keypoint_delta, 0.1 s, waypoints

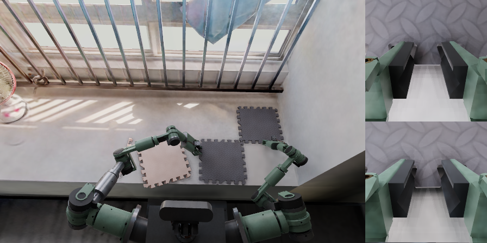R 560 1360 639, 3 83 55, 100 0 -6, 24. L 97 1359 577, 53 85 -2, -4 0 -100, 25. Camera 1380, -1 86 51, 100 1 0

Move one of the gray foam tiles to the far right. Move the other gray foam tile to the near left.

R504500500524500499476500501 L500500499500500526498500476
